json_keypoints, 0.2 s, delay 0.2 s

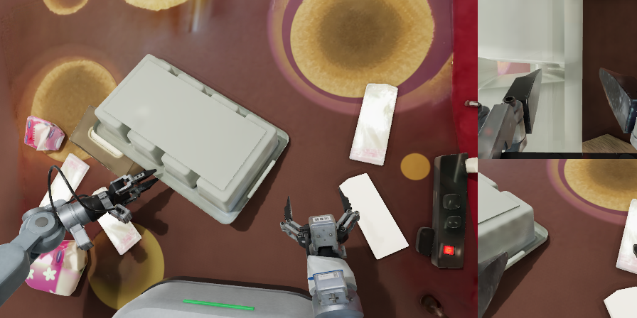R 286 -203 228, 78 15 -61, 19 -98 1, 101. L 321 227 107, 50 -70 -51, -46 29 -84, 47. Camera 294 -199 901, 9 23 -97, 2 -97 -23
{"right": {"points": [192.5, -219.9, 301.1, 274.9, -142.9, 228.0, 297.6, -262.2, 228.6]}, "left": {"points": [261.8, 311.5, 168.8, 305.8, 237.1, 79.0, 336.9, 217.8, 135.4]}}

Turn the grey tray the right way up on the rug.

{"right": {"points": [192.4, -219.9, 301.1, 274.9, -142.8, 228.0, 297.5, -262.1, 228.6]}, "left": {"points": [267.6, 304.3, 162.1, 321.3, 222.9, 91.3, 331.4, 216.5, 109.7]}}
